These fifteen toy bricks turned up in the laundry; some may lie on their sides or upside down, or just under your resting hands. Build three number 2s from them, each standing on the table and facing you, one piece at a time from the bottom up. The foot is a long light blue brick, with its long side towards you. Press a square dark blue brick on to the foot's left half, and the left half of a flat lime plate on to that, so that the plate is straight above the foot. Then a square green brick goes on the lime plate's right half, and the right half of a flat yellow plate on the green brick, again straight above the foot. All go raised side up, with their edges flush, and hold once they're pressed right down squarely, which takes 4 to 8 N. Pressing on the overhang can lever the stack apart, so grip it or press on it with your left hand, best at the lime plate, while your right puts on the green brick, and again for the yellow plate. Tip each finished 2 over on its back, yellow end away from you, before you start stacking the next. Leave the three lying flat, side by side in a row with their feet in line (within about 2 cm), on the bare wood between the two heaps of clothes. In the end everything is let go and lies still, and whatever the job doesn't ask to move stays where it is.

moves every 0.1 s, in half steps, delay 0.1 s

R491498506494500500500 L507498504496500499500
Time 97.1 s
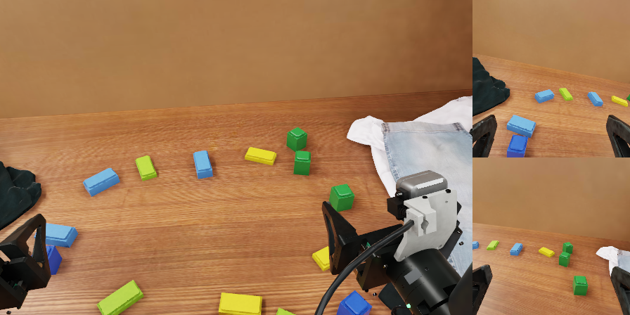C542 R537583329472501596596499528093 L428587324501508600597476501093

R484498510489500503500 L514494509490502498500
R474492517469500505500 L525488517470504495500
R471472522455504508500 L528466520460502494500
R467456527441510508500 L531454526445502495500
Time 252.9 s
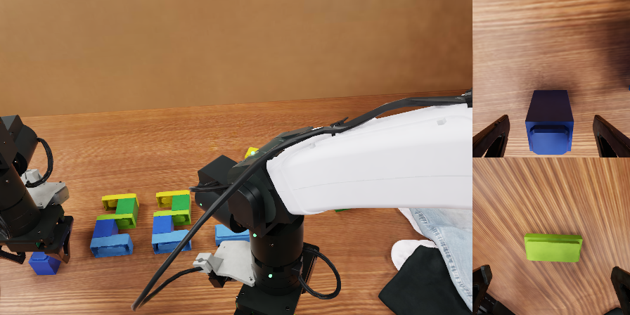C542 R512621310505600493541504591093 L420627337501600499600499499071

L499502504503498503487
L497502503501498501484
L499500504501500501490
L500500503501500501481
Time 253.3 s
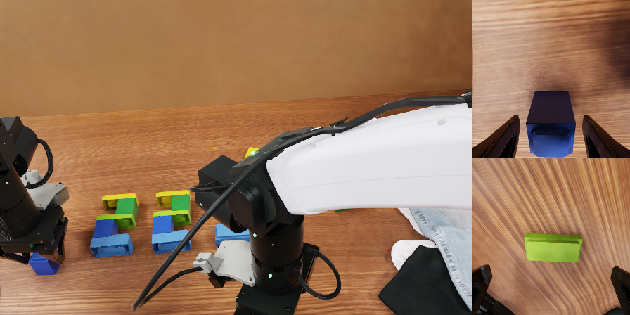C542 R512621310505600493541504591093 L420627337500600499600500499052

L500502503501500501485
L501502501500500500478
L501502499500500500484
L501470507504500499490
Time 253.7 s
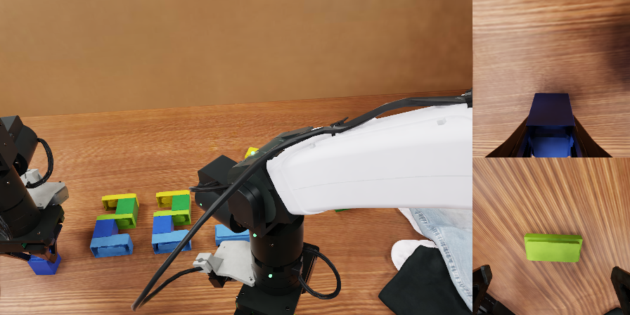C542 R512621310505600493541504591093 L419627338500600500600500499030

L501436513508500500490
L524404519511500500490
L545382532513500499490
L594402539509500497490
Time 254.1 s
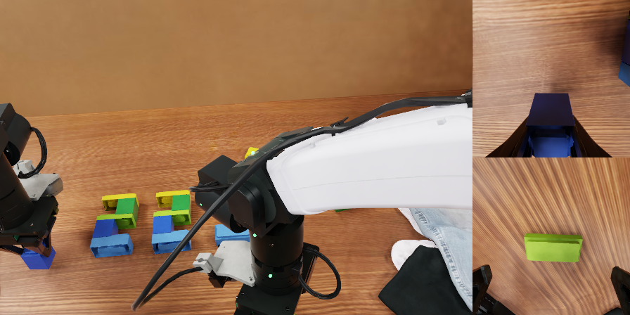C542 R512621310505600493541504591093 L421619337499600500600501500030

L631430542503496497490
L658454541499492496490
L665468543499486496490
L668488540497482494490
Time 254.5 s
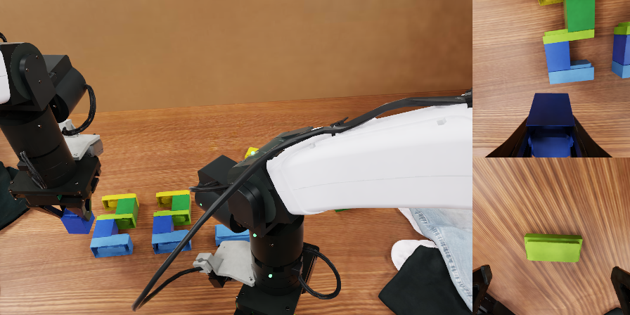C542 R512621310505600493541504591093 L442606343500600503600500496030

L671496537497482494490
L661512536496480496490
L651526534497480497490
L633540527496482499490
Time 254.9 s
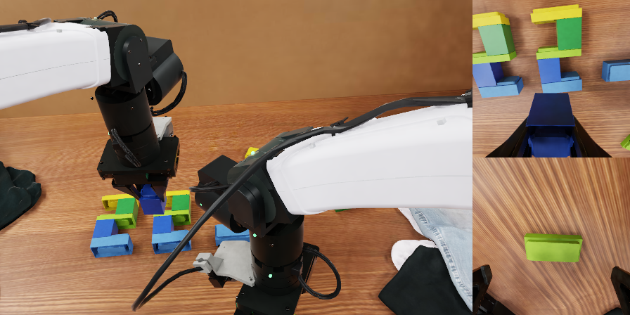C542 R512621310505600493541504591093 L470604349502600504600498500030

L619546518496486499490
L588554507494490500490
L562562501494492500490
L538556499494494500490
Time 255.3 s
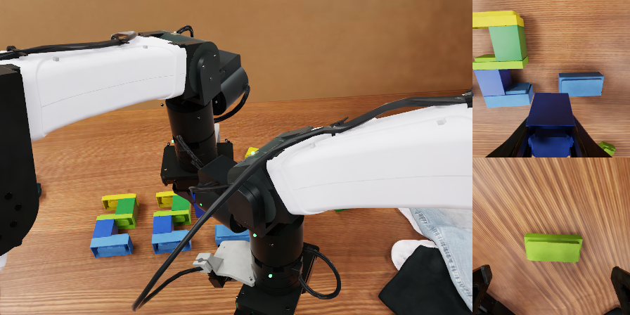C542 R512621310505600493541504591093 L487611351502600503600498505030

L528548500
L520536495
L514532492494502503490
L511532489493502501490
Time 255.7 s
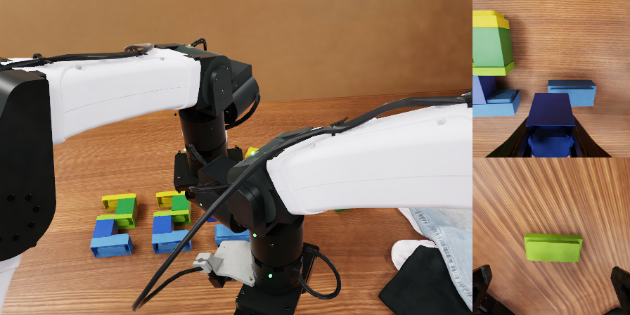C542 R512621310505600493541504591093 L490614352503600505600497508030

L510532490491502503490
L507530487491502503490
L509530489491502503490
L507524490494502503490
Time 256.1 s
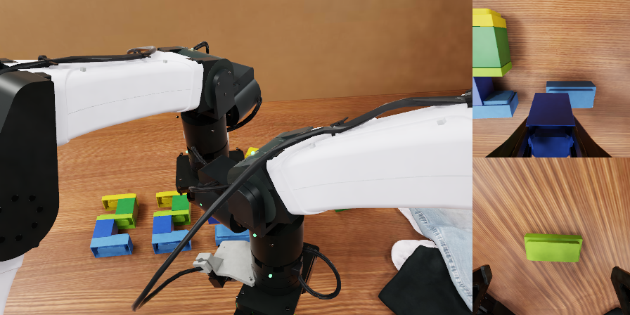C542 R512621310505600493541504591093 L490616352502600504600498508030

L504514493
L504504496
hold
hold
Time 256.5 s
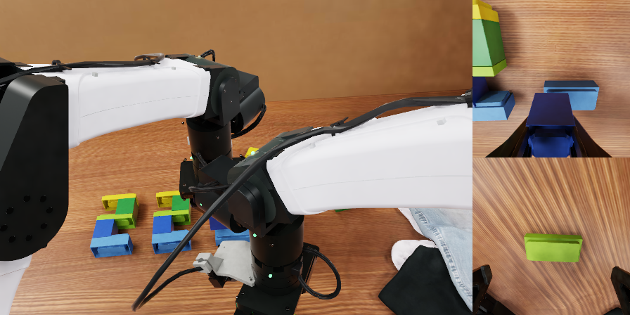C542 R512621310505600493541504591093 L491618351501600502600499507030

L503506497
L506508497497502500490
L509512494
L510510496
L509506497
L507502499
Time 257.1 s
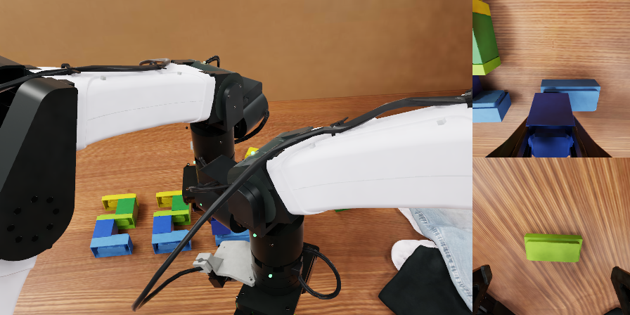C542 R512621310505600493541504591093 L492620350501600501600499506030

L503502500
hold
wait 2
L501506501
L501508501
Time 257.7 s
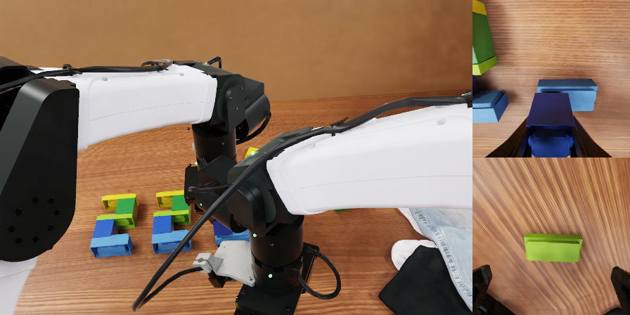C542 R512621310505600493541504591093 L493620350501600501600499506030

L500510500499500501490
L499510499
L499510499497500503490
L499510499
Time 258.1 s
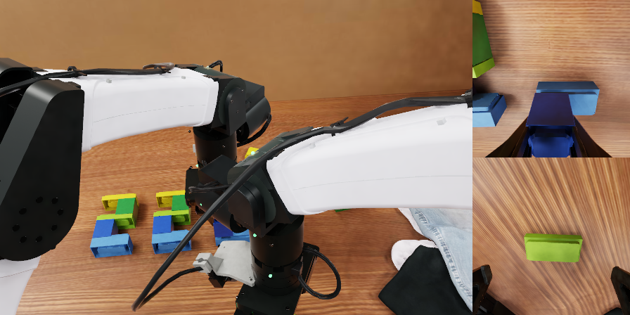C542 R512621310505600493541504591093 L493621350501600500600499506030

L499512499497500503490
L500514497
L500518497496500504490
L499522496494500506490
L499522496496500504490
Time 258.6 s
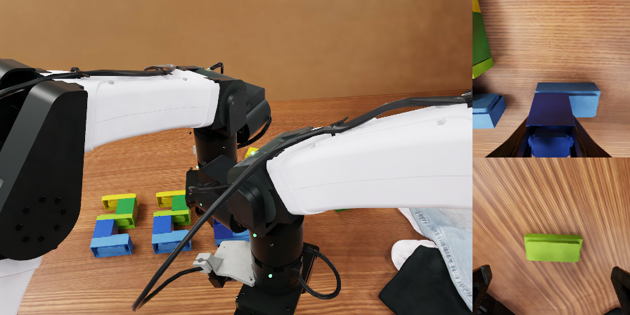C542 R512621310505600493541504591093 L493622350500600500600500507030

L499518496
L499524496496502504490
L499530496494502503490
L499530496496502504490
L499530496496502504490
L499530496496502504490
L497530494494502503490
L499530496496502504490
L499530496496502504490
L497530494496502504490
L499530496494502503490
L497530494494502503490
L499530496496502504490
L497530494496502504490
L497530494496502504490
L497530494496502504490
R503512497501502501500 L500514497497500503514
R506524497 L500500500500500500510
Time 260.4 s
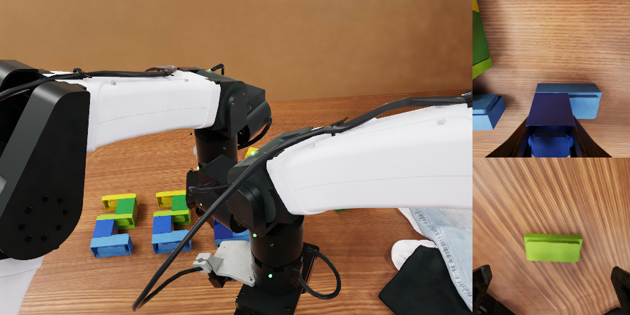C542 R511621310505600494541504591093 L493623350500600500600500507032

R510546493503502506500 L500498500500500500515
R511560492506502509500 L500490503501500499508
R514552489506502506500 L506446511511500492529
R514536489503502503500 L511402520520500486525
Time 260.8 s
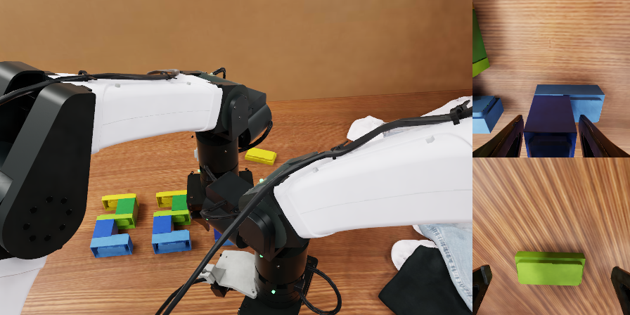C542 R511629310500600499541501591093 L493624350499600499600501507054

R509520494 L510388521523500483512
R506512497 L511378523527500482500
R506506497500500500491 L510390518521500485500
R507506496499500499491 L506408514516500490500
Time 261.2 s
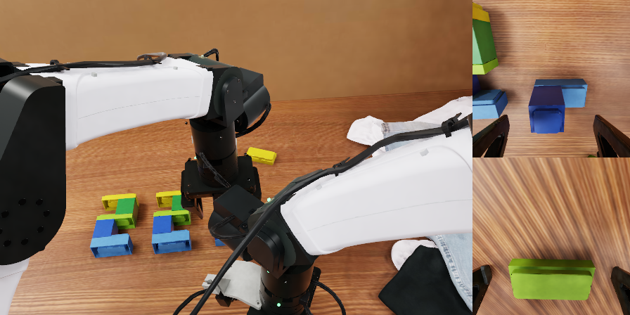C542 R512632310499600500542500591091 L494615351504600505600496507072

R507506496499502499487 L489404511510496493500
R506506497499502499491 L472390511510492493500
R507506496499502499485 L441400497510482493500
R507506496499500499489 L411418484509472494500
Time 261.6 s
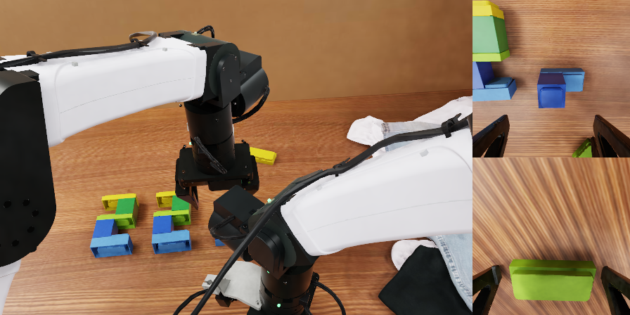C542 R512632310498600500542501591075 L492608350503600504600496507072

R507506496499500499480 L379446468504462496500
R507508496499500499484 L366474460501458499500
R503476500501500501490 L367490459500462500500
R496444507504500504490 L373494459501468499500
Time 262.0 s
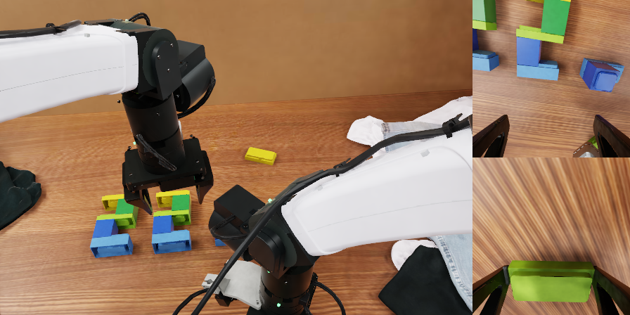C542 R512632310498600500542501591062 L473604343502600503597497525072

R491406514507506507490 L394496464501480499500
R474372534513510513490 L413500465500488500500
R457370559513528513490 L442498475501496501500
R450384572508546509490 L459496484501502501500
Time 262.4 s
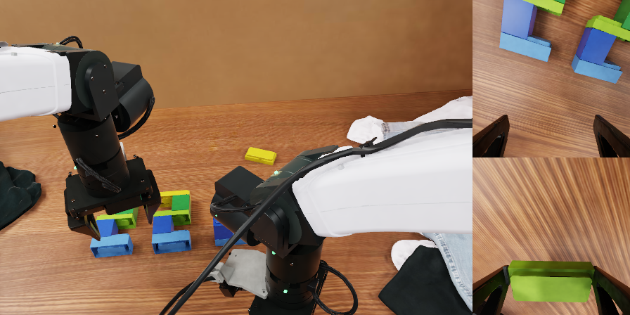C542 R513621309501600497544502590062 L457607336500600498592501538072

R445406581506564506490 L477488497506504500500
R444424586506574506490 L483482503507502499500
R444438589507582507490 L489478506509502497500
R445446590507588507490 L489476506509500497500
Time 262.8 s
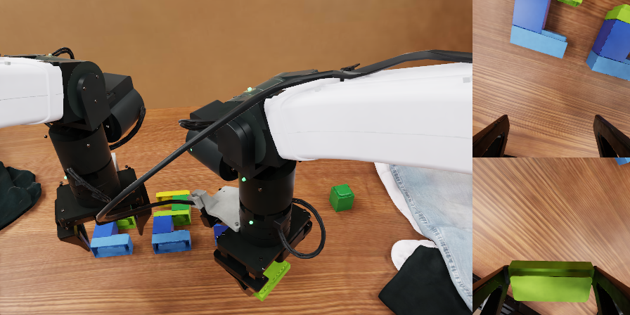C542 R506608320499600498569502573062 L454609334499600496593502537072

R448456593506590509490 L489476506509500497500
R450464594504590507490 L489476506509500497500
R455480589504582507490 L491482506507500499500
R458492583506572506490 L496490501
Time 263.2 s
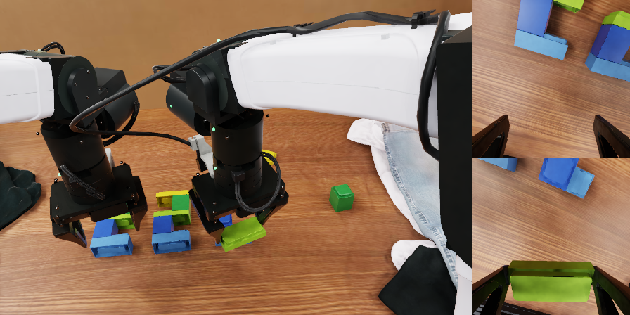C542 R499604334498600500593502537062 L453607334500600499593500537072

R467502575504556504490
R472504572506542506490
R488516559506526506490
R498528549504514504490
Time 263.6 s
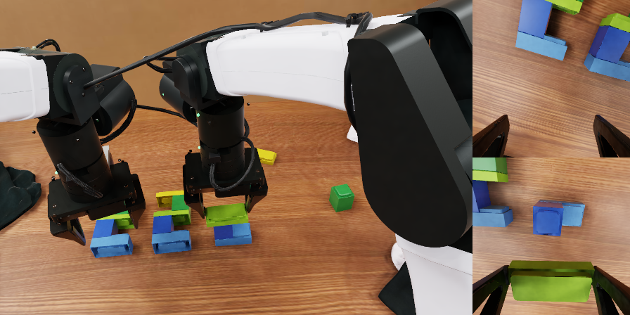C542 R495608345498600500599502510062 L453606334501600499593500537072

R500524537506506503490
R500520523
R500508511
R500504506
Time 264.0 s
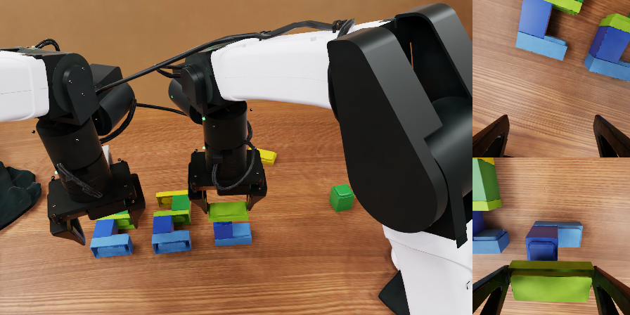C542 R495613350497600502600503506062 L453606334501600500593500537072

R500502506
R499500504
R499500504
R499498504
R499498504
R499498504
R499498504
R499496504
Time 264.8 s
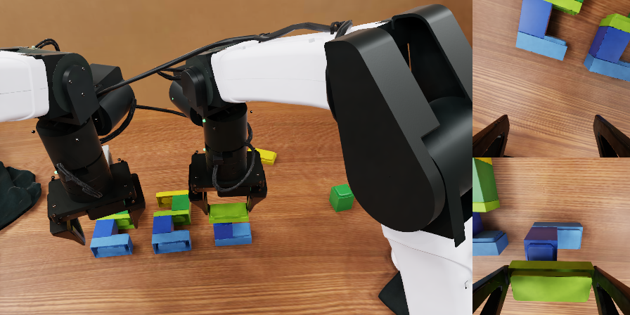C542 R495614350497600501600503506062 L453606334501600500593499537072

R499496504
R499496504
R499496504
R501500507
R504502510
R506506511
R506508511
R504508507
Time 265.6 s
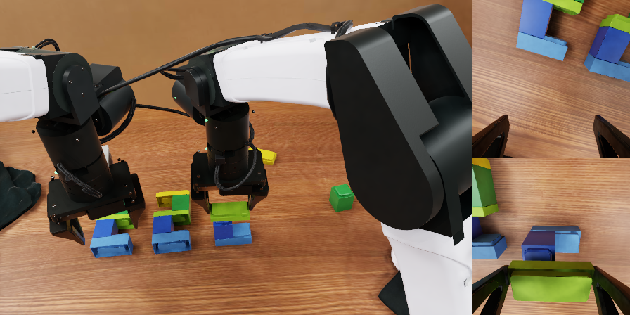C542 R496614351497600502600503506062 L453606334500600500593500537072

R503504506
R501502504
hold
hold
